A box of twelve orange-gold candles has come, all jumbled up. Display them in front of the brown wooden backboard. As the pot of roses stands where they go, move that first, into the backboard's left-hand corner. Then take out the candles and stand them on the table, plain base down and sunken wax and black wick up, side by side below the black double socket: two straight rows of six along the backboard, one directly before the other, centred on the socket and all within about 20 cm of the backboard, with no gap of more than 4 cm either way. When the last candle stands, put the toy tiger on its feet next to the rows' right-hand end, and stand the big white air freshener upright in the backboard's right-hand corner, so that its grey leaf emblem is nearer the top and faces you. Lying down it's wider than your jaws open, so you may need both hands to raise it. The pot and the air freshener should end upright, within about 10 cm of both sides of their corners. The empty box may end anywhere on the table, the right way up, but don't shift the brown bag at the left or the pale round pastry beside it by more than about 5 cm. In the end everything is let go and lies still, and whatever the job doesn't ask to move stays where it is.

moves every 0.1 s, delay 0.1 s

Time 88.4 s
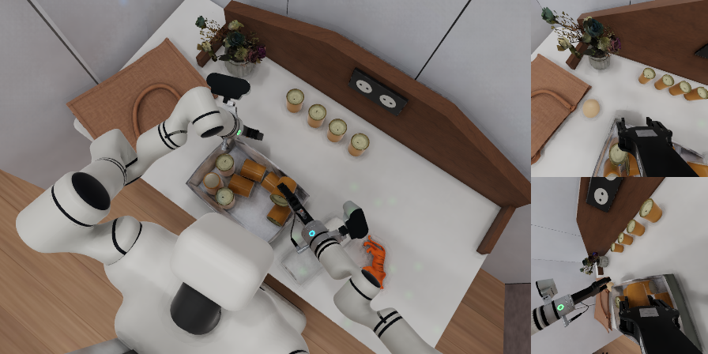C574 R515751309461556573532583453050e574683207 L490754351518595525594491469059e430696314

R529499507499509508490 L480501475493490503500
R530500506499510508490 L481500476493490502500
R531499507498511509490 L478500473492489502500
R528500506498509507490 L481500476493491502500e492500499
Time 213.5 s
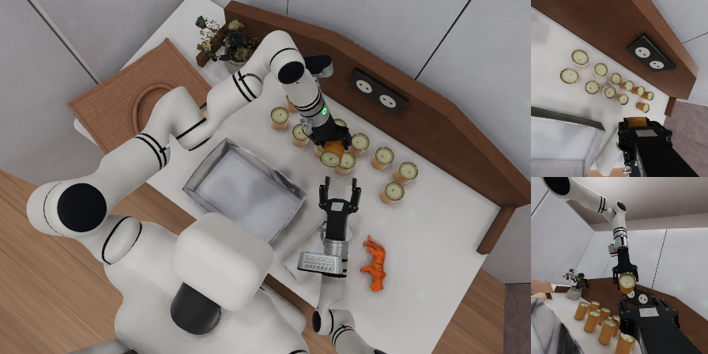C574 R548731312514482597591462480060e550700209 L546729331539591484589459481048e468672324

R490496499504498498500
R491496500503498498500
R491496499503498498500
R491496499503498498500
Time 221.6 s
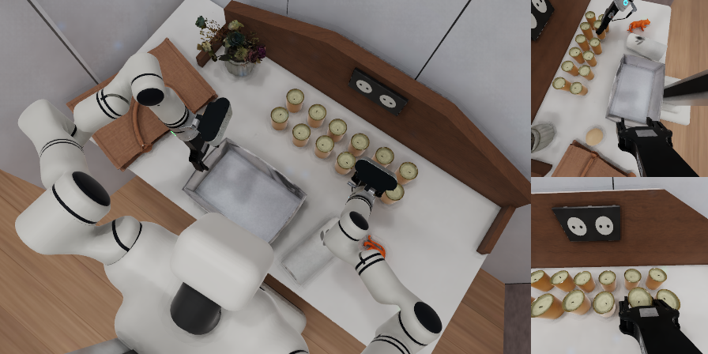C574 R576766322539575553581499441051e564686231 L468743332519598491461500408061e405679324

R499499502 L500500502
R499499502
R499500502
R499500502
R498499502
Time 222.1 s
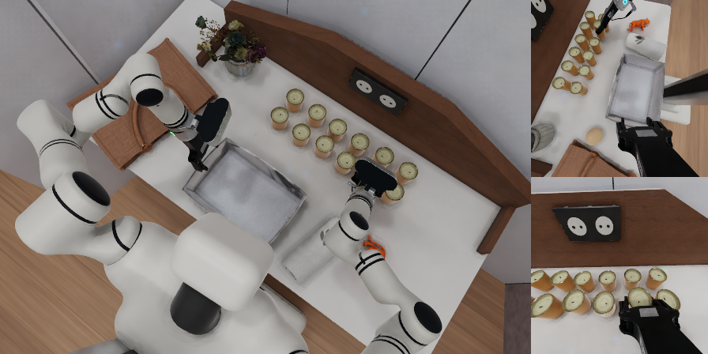C574 R576766322539575553581499441051e564686231 L468743332519598491461500408061e404679324

R498499502
R498499502
R498499502
R498499502
R498499502
R499499502
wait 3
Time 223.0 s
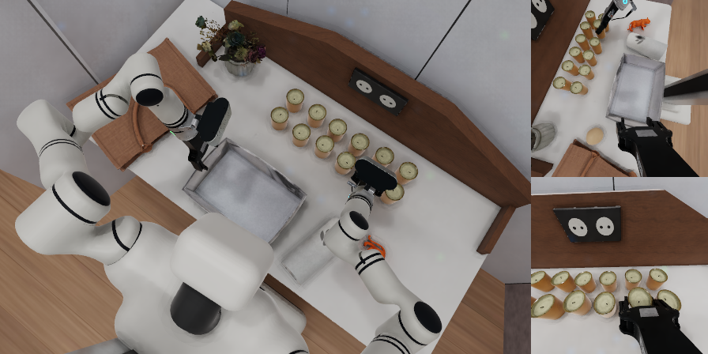C574 R576766322539575553581500441051e564686231 L468743333519598492461500408061e404679324

hold
R499505500
R499510499
R499512499
R499511498
R499509499
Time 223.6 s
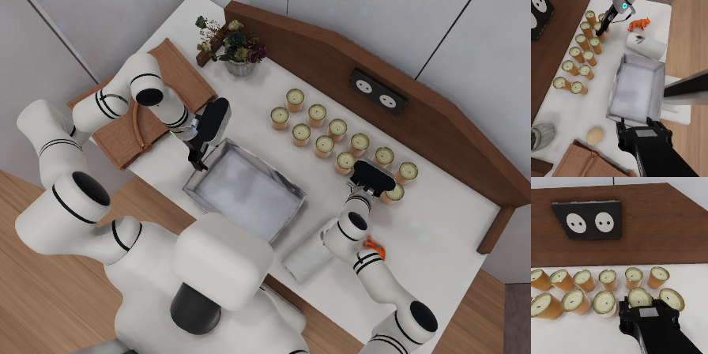C574 R576769323539575554581500441051e563687232 L468743333519598492461500408061e404679324

R499509499
R499505499
R499502498
R499501499500500500514
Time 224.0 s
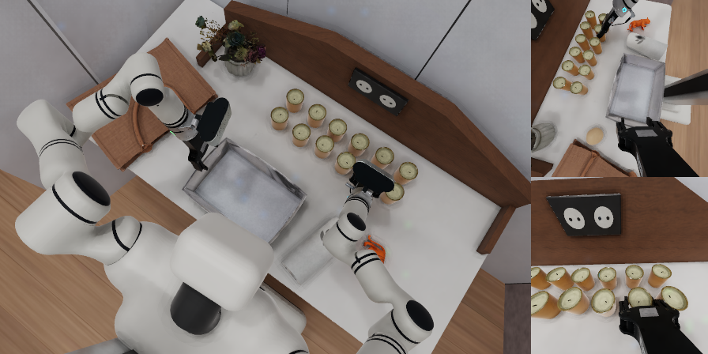C574 R576771323539575554581500441051e562688232 L468743333519598492461500408061e404679324

R500501499500500500510
R500501499499500500507
R500502498
hold
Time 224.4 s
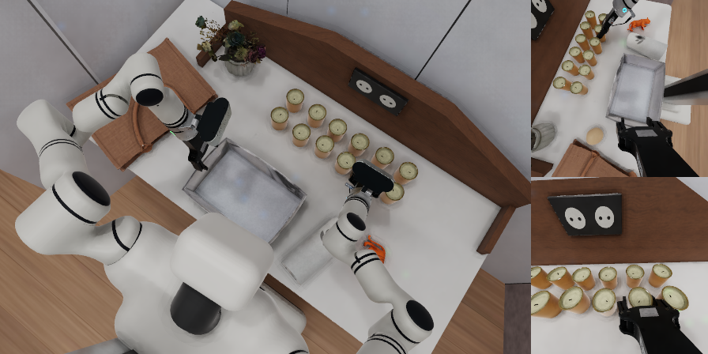C574 R575771323539575554581500441059e562688232 L468743333519598492461500408061e404679324

R501501499
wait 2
R496490492
R492479486
R491471481498498502500
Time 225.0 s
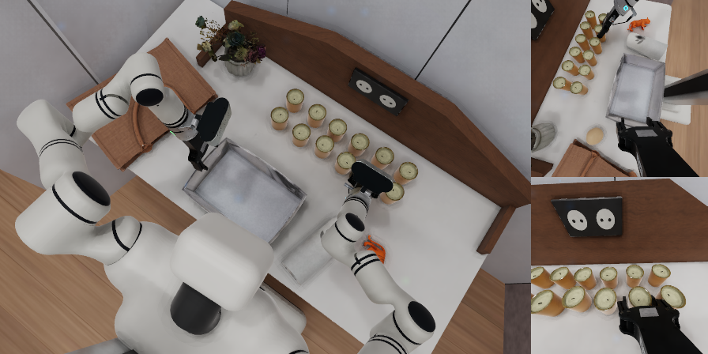C574 R574768321539575554581500441059e563687231 L468743333519598492461500408061e404679324

R493469478496497503500
R501477474492495506500
R507487469488492508500e535461488
R515494466489492508483e534459484
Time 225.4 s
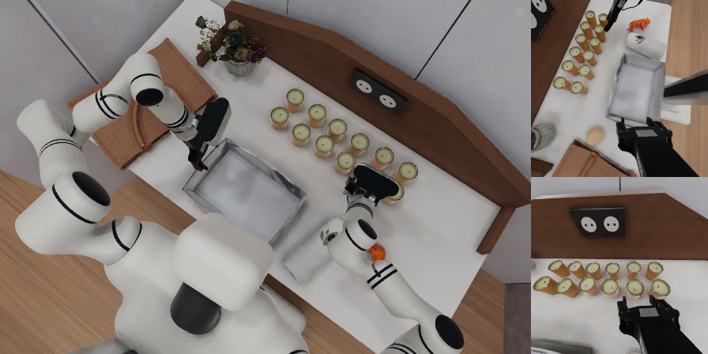C574 R569759310525585547586503449059e573679225 L468743333519598492461500408061e404679324

R518497465490492507483
R516500472492495505489
R515502472493496505500
R512505467491494507500
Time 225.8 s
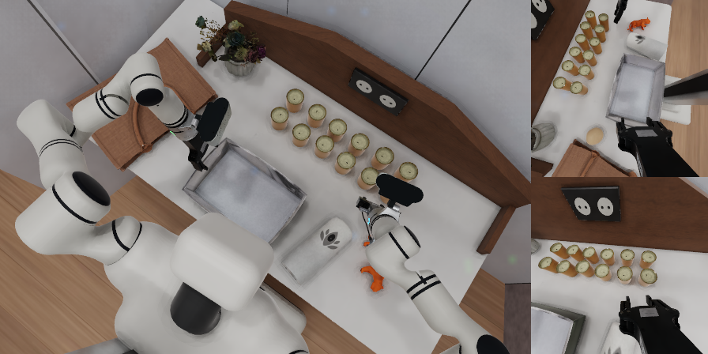C574 R571758299511591539591507459043e582666219 L468743333519598492461500408061e404679324

R515505468491496506500
R515503469492496505500
R512504466492494506500
R512505468492496506500
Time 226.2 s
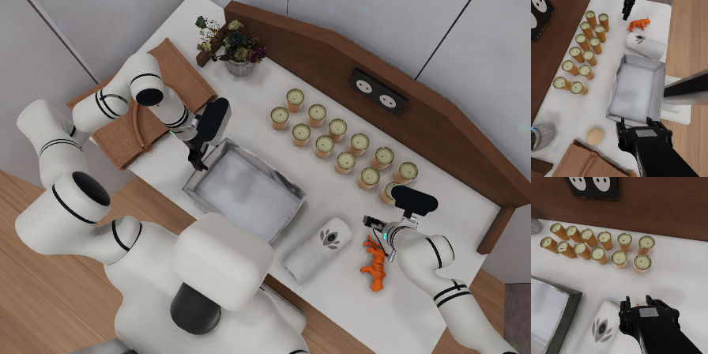C574 R574760285498596528594511469043e585660214 L468743333519598492461500408061e404679324

R512505468491497506500
R509504470491496507500
R509503473492497506500
R506502482495498504500
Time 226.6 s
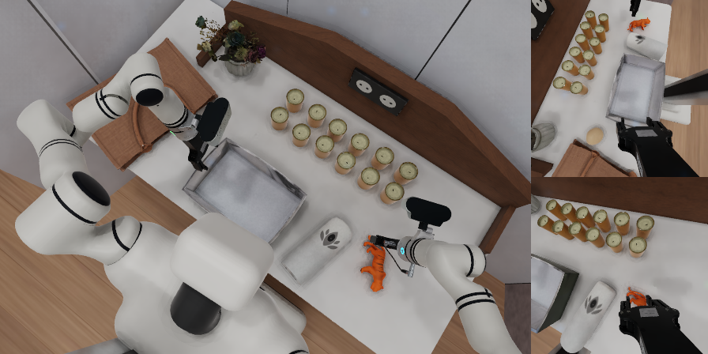C574 R577762275489598518595516474043e586658212 L468743333519598492461500408061e404679324

R505502484496498503500
R504502485495498503500
R504502486495498503500
R502501491497498503500
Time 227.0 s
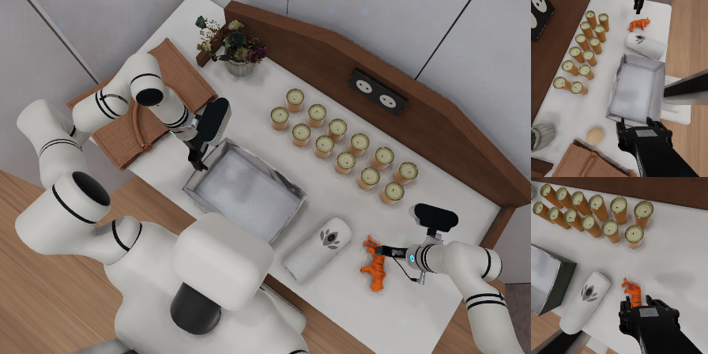C574 R579763268483598510595519477043e586658212 L468743333519598492461500408061e404679324

R501501492497499502500
R501501492497499502500
R501501492498498502500
R501501492498498502500
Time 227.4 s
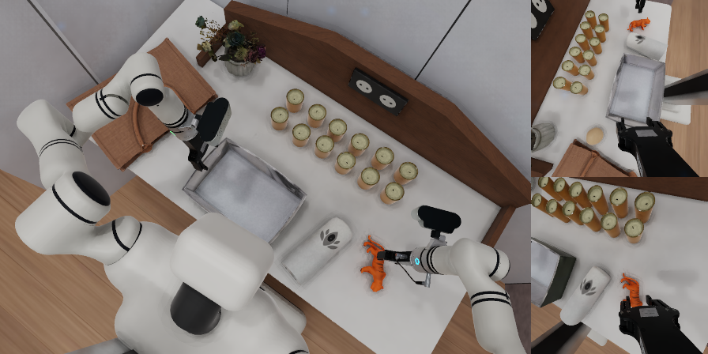C574 R580763265480598507595521479043e586658213 L468743333519598492461500408061e404679324

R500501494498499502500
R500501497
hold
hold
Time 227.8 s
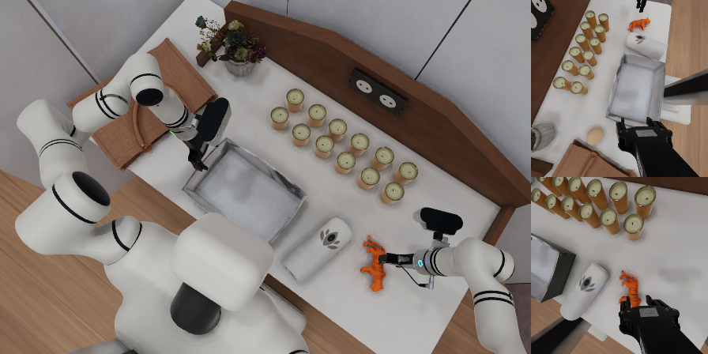C574 R580763264478598505595522479043e586659213 L468743333519598492461500408061e404679324

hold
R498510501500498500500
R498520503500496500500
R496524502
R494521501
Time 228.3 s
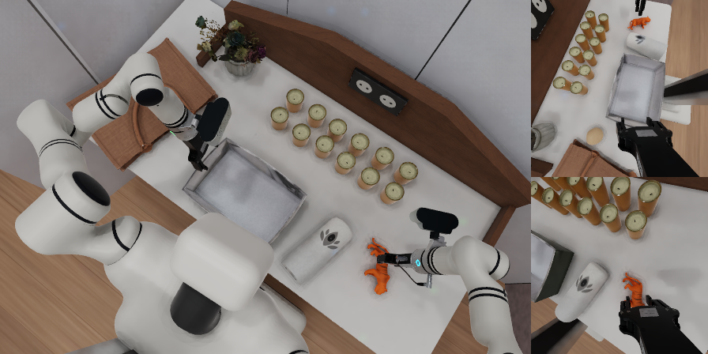C574 R580769265478598505596522483043e584662215 L468743333519598492461500408061e404679324

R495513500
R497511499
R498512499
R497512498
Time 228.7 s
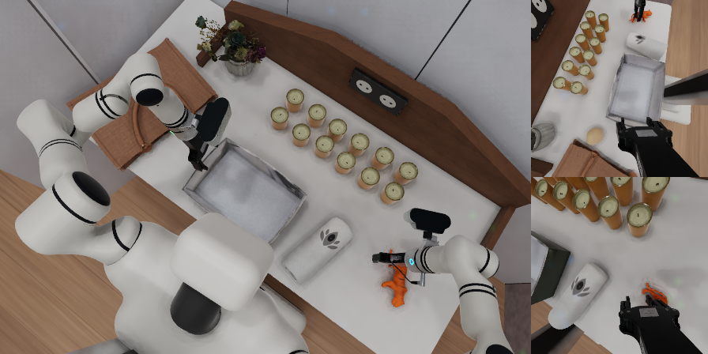C574 R579773266478597505596523483043e583666217 L468743333519598492461500408061e404679324

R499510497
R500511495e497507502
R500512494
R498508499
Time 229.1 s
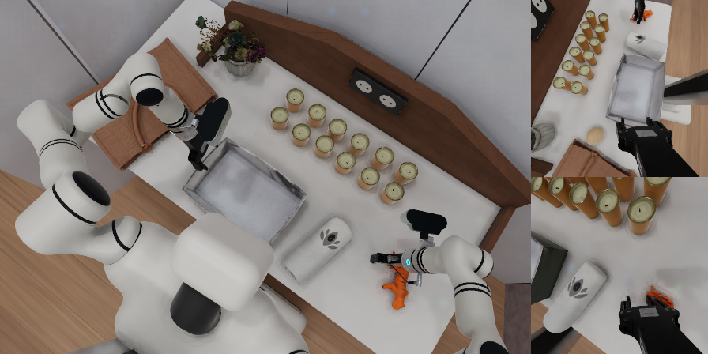C574 R578776265478597504596522483042e582668218 L468743333519598492461500408061e404679324

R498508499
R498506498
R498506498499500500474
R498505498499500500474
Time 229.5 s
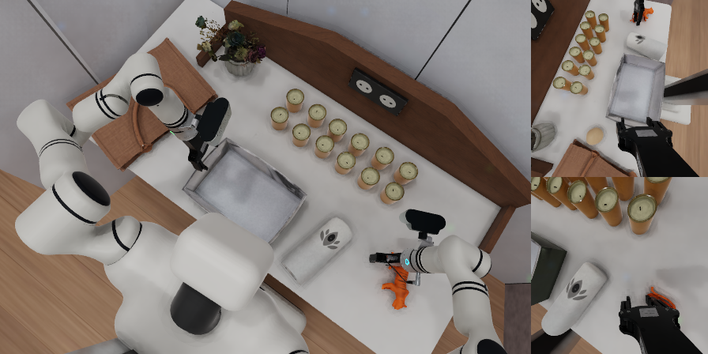C574 R579777266479598505596522482032e581669219 L468743333519598492461500408061e404679324

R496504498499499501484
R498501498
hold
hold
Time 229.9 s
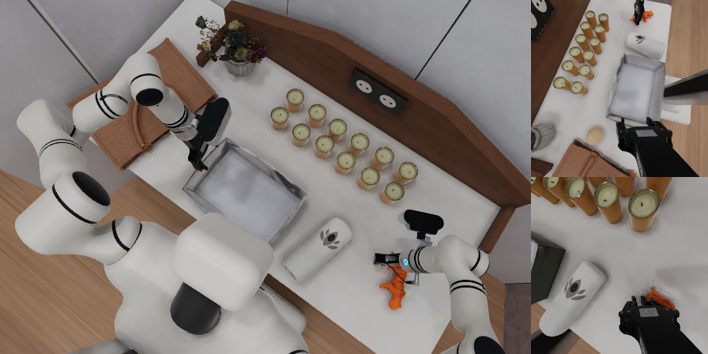C574 R577778265478597504596523483016e581669219 L468743333519598492461500408061e404679324

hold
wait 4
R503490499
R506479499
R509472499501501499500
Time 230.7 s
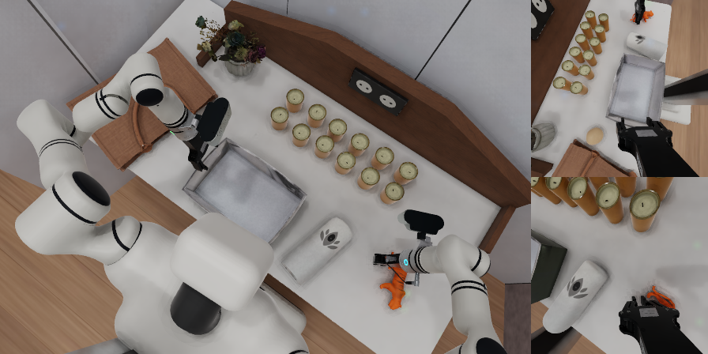C574 R577776265477597503596523483016e582668218 L468743333519598492461500408061e404679324

R511470500
R518478489500504500526
R523486482500506500526
R522491479499506499517
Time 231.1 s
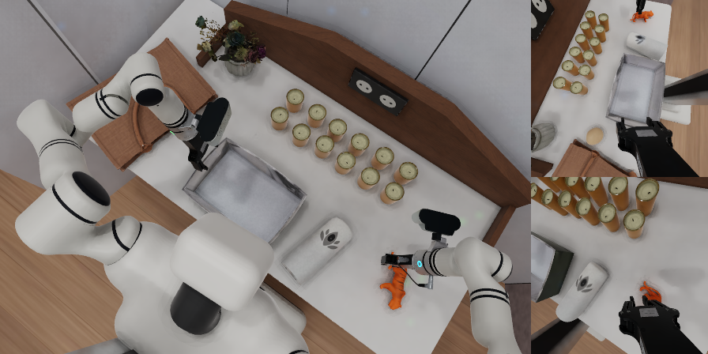C574 R583766261477597505595523479039e585661213 L468743333519598492461500408061e404679324

R514494487499504499500
R511496492500503500500
R510497492501503500500
R511497490500504500500
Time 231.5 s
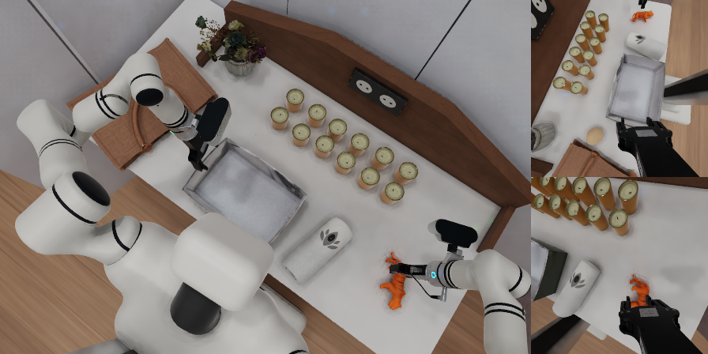C574 R587764257478597505594523475042e586659209 L468743333519598492461500408061e404679324

R508497492500503500500
R507498494
R506498495501502500500
R506498495
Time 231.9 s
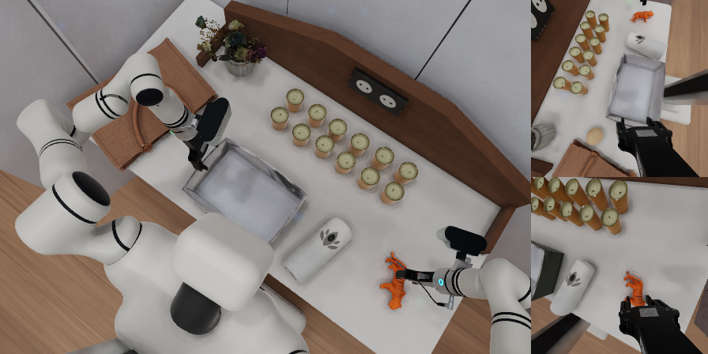C574 R590763253478597506593523471042e586658206 L468743333519598492461500408061e404679324

R506499495500502500500
R506499496
R504499498
R502499500
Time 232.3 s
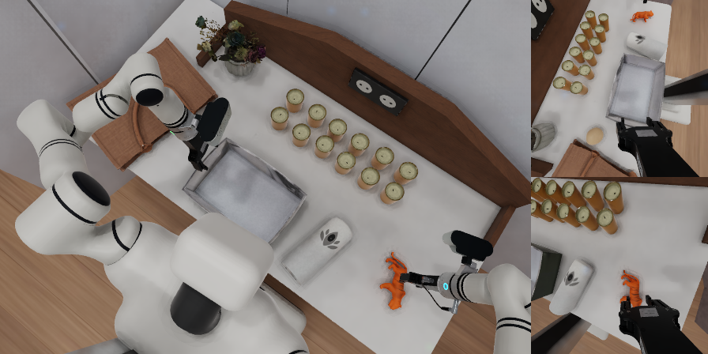C574 R592763251478597506592523469042e586658205 L468743333519598492461500408061e404679324

hold
hold
R500509502
R500519503501498500500
R496524503
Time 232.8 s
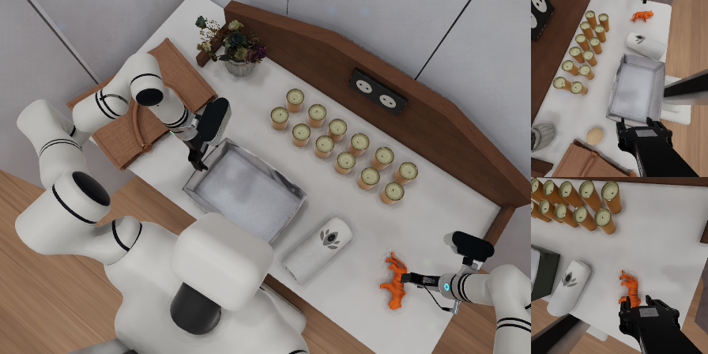C574 R593766252479597507593522471042e585660206 L468743333519598492461500408061e404679324

R494521503
R495513503
R496511502
R497512502
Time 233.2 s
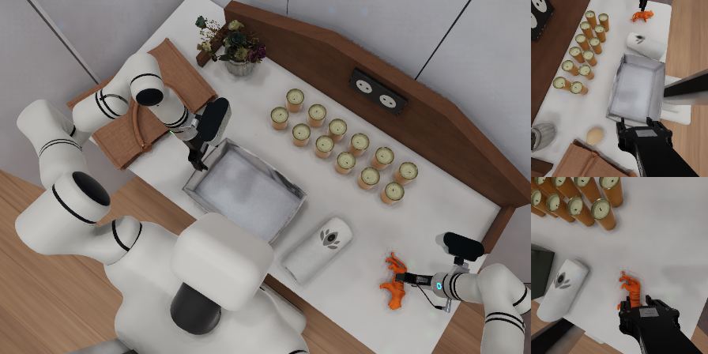C574 R592772252478597507593523471042e584664208 L468743333519598492461500408061e404679324

R496512501
R496508502
R497507501
R498507501
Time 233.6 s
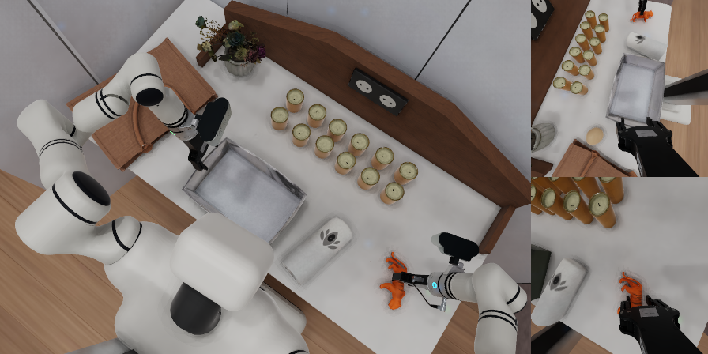C574 R591775253478597507593523471042e583667210 L468743333519598492461500408061e404679324

R497508501
R497508501
R498506501
R499503501500499500474
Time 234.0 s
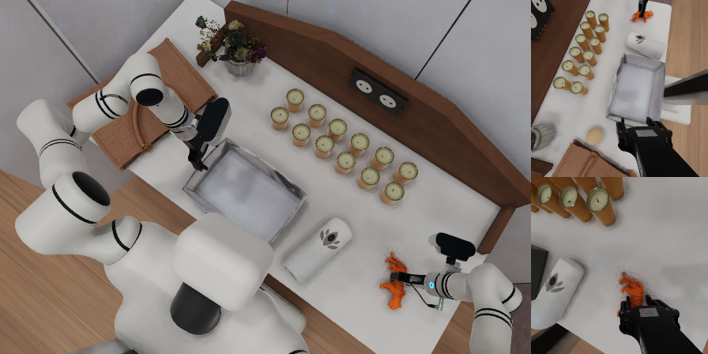C574 R590778253478597507593523471042e582668211 L468743333519598492461500408061e404679324

R499501501500499500474
R499501501500500500483
R499501500499500500485
R499501500500500500485
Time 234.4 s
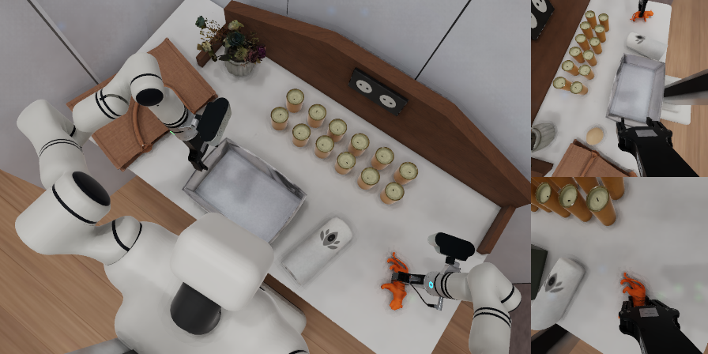C574 R590778253478597507593523471031e582669211 L468743333519598492461500408061e404679324

R499501500500500500485
hold
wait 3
R499490500500499498490
R500479500501498497490
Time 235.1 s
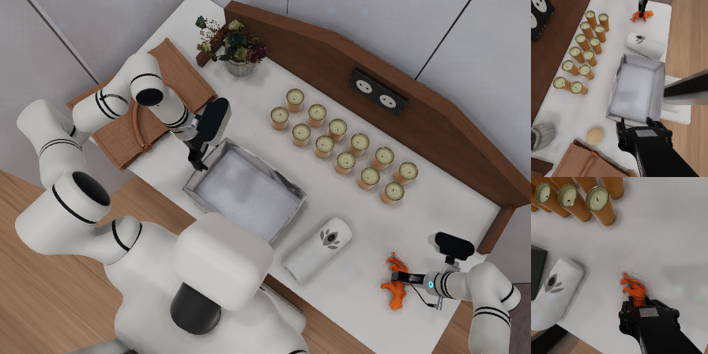C574 R590778253478597506593523471031e583668210 L468743333519598492461500408061e404679324

R505478502503493491490
R509484503503491485490
R507487508504488484490
R509488512505488484490
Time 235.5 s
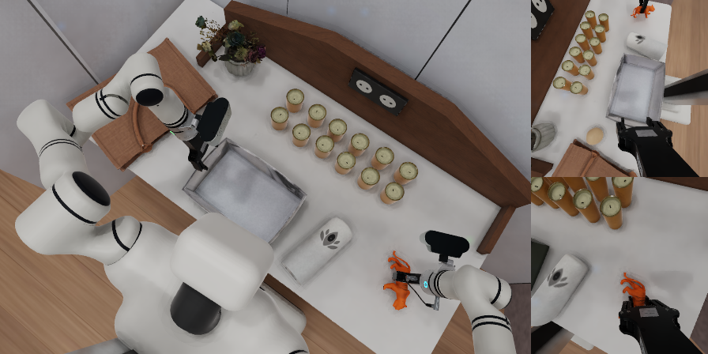C574 R591771254495600508598507482031e585660205 L468743333519598492461500408061e404679324

R510490516505488484490
R510491518505488484490
R510491521505488484490
R510492522505487484490
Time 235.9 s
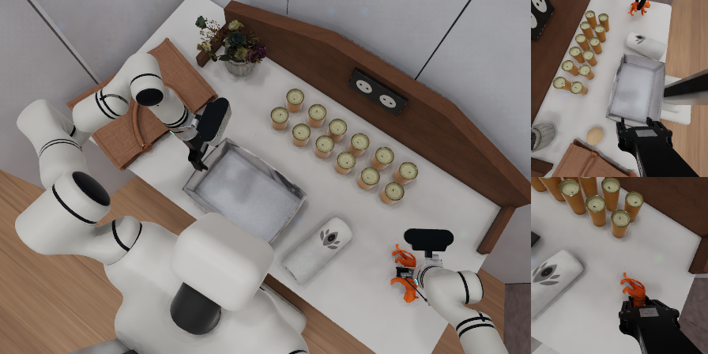C574 R596768260517598514599484496031e586657205 L468743333519598492461500408061e404679324

R509493524505487484490
R507495524504488485490
R507496524504488485490
R508496524505489485490
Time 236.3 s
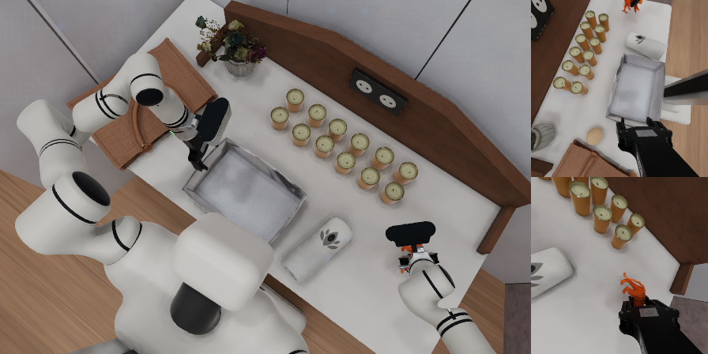C574 R601765270536590524591461511031e585661207 L468743333519598492461500408061e404679324

R508497523505489486490
R507498522504489486490
R508498522504489485490
R507498522505489485490
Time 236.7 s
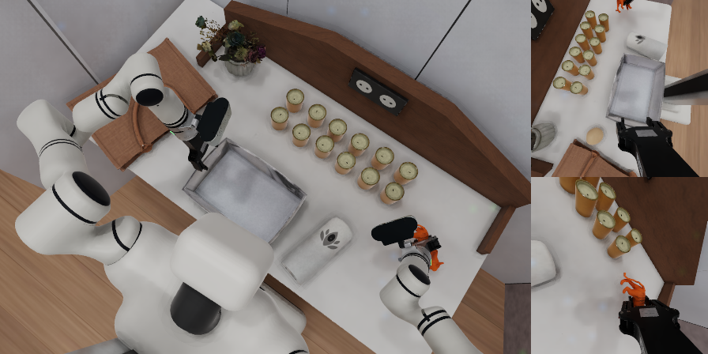C574 R605763278548580535580443521031e583667208 L468743333519598492461500408061e404679324

R507499519505490485490
R507499518504490485490
R506500516504490485490e490517501
R505500516505489486490
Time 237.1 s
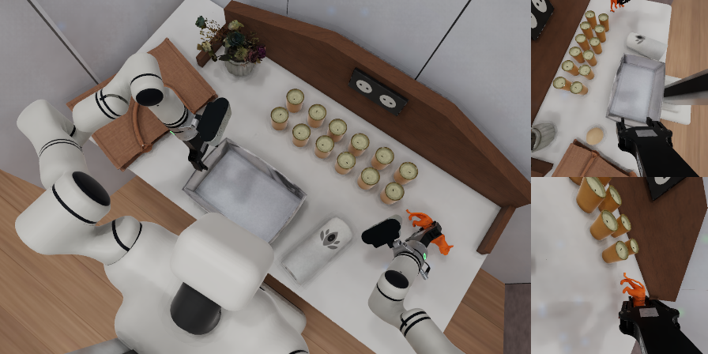C574 R610762287560563549558423528031e578676208 L468743333519598492461500408061e404679324

R504501514505489485490
R504502511505490485490
R501506507505490485490
R501506506505489485490
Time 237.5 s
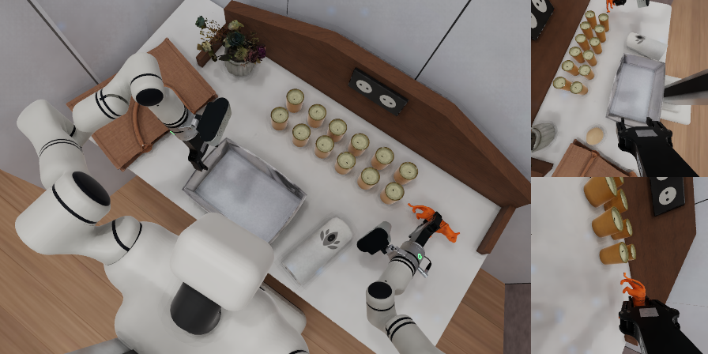C574 R613761292564544563534410528031e573683207 L468743333519598492461500408061e404679324

R499509502502493490490
R499509500501497495490
R499508501501498497490
R500507500500498497490
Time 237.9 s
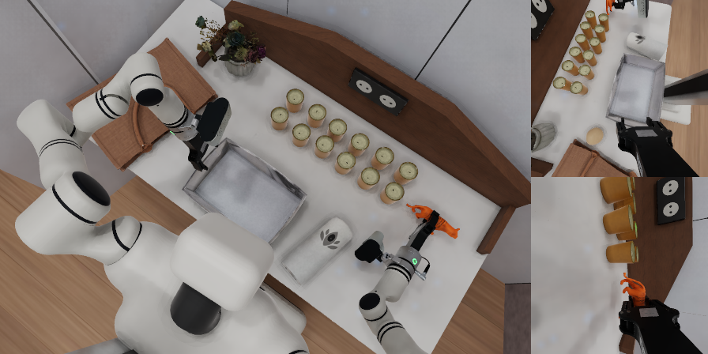C574 R612765293563537569524407528031e568688208 L468743333519598492461500408061e404679324

R499507501501498497490
R499505501
R499502500
hold
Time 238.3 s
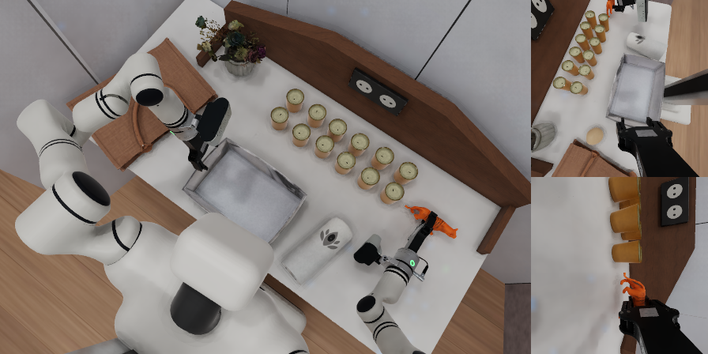C574 R612767293562534570520406528031e565691210 L468743333519598492461500408061e404679324

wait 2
R501502500
R501505500501501500490
R500507500
R498507502501500501490
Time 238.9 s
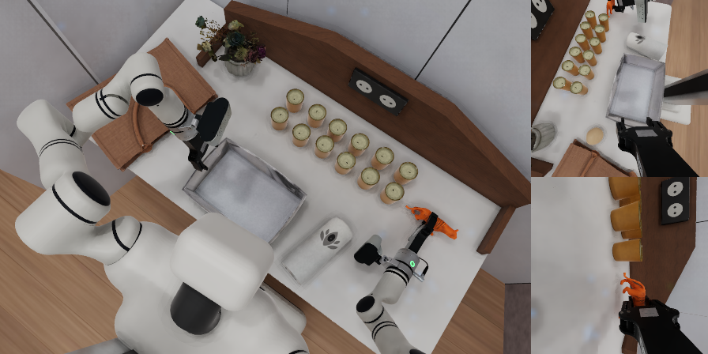C574 R613768293563534570520406527031e564692210 L468743333519598492461500408061e404679324

R499505502
R499504502
R498504501
R498504501
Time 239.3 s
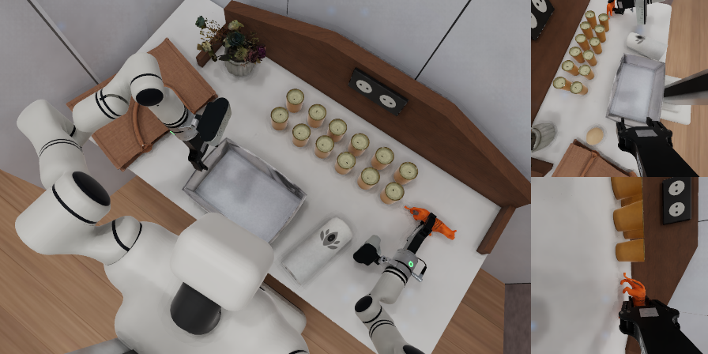C574 R613770293563533570521406526031e562693212 L468743333519598492461500408061e404679324

R499504501
R500500500
R500500500500500500490
hold
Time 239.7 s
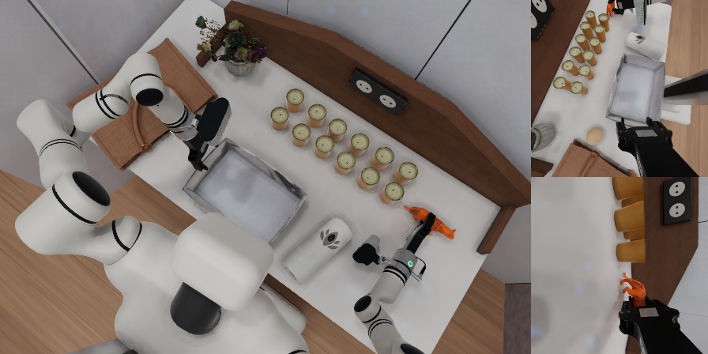C574 R613770293563533570520406526031e562694212 L468743333519598492461500408061e404679324

hold
hold
hold
hold
R500500500500500500515
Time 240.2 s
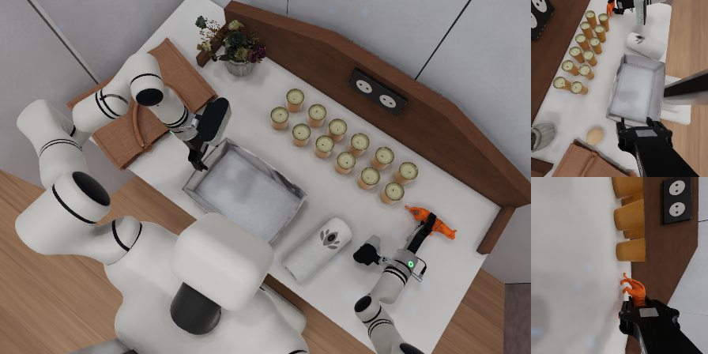C574 R613770293563533570520405526031e562694212 L468743333519598492461500408061e404679324

R500500500500500500515
R500500500500500500512
hold
hold
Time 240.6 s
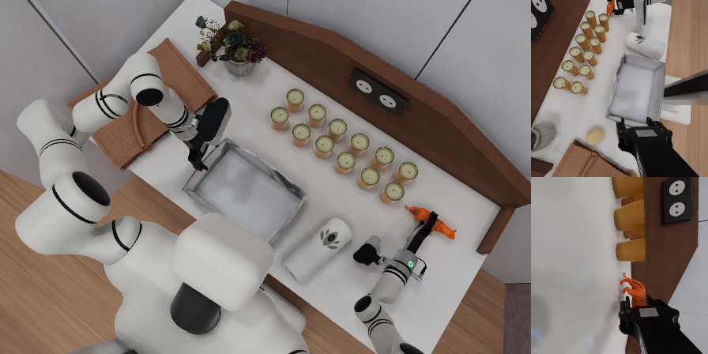C574 R613770293563533570520405526045e562694212 L468743333519598492461500408061e404679324

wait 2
R496498496
R493497492
R494496489
R496495488
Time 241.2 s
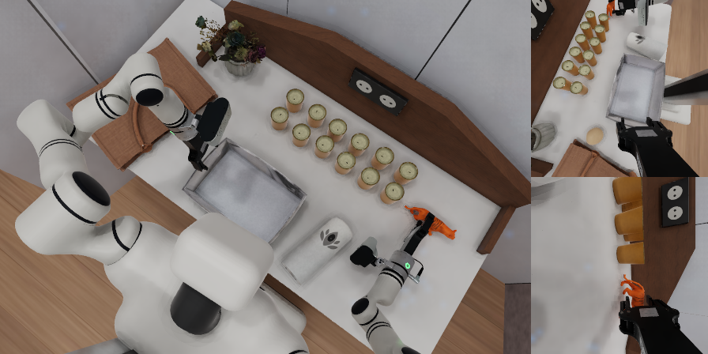C574 R610770292563533571520406526045e562693210 L468743333519598492461500408061e404679324

R490493483
R486491477
R491494481503507505500
R499496488507514509500
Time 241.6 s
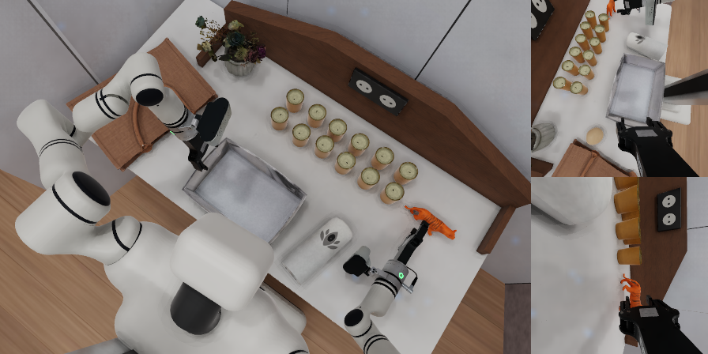C574 R605767285564533570522406525045e563693204 L468743333519598492461500408061e404679324

R498498494508515510500
R493501496508514511500
R494500496508515511500
R494500496508515511500
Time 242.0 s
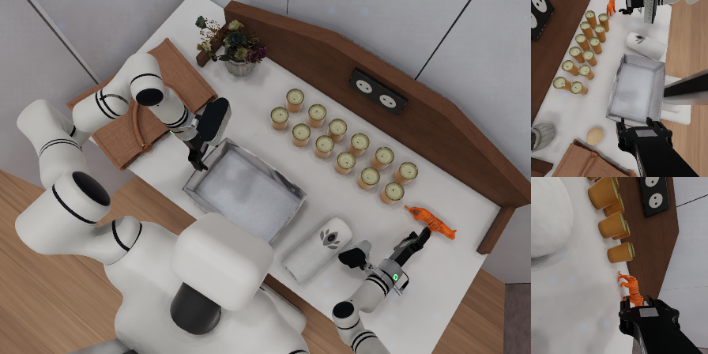C574 R605766283573535559538408507045e560695203 L468743333519598492461500408061e404679324

R493500496508515511500
R493500495508515511500
R493501496508514511500
R493501496508515511500
